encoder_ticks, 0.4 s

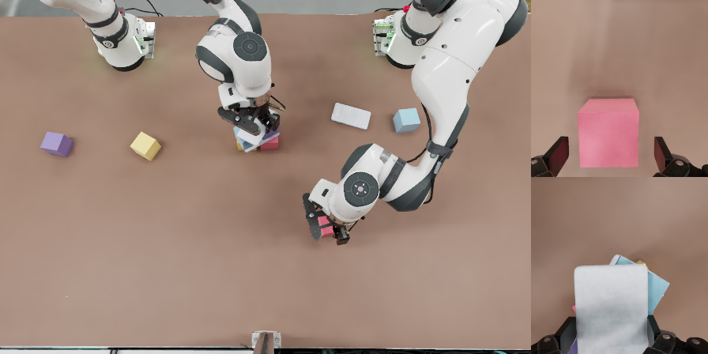R joints 42 23 12 -109 -6 132 88, 366 -19 140, -1 1 -100, -50 -87 0, 73. L joints -11 50 -22 -80 20 125 42, 649 207 60, -2 1 -100, -98 -20 2, 86. Camera 856 27 1053, -33 -2 -94, 0 100 -2
2528,2312,2184,805,1977,3554,3045,73,1926,2612,1802,1142,2272,3475,2521,86

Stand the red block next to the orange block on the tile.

2529,2307,2183,794,1973,3561,3049,33,1913,2654,1813,1169,2280,3501,2516,46
